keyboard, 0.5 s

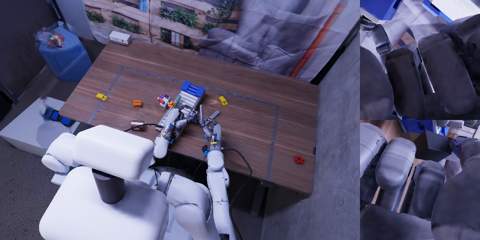R 112 1069 640, -68 16 71, -65 -59 -49, 13, tips -45 -153 236, -44 -174 237, -19 -136 143, 4 -133 146, 21 -137 140. L 70 1097 707, 91 30 29, -26 -13 96, 13, tips -77 154 213, -77 177 215, -35 142 113, -14 142 110, 7 145 107. Camera 1221, 0 86 51, 100 0 0

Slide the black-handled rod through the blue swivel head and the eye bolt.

R> d15 r1 w4 k1 q9 l18 x13 L> x13
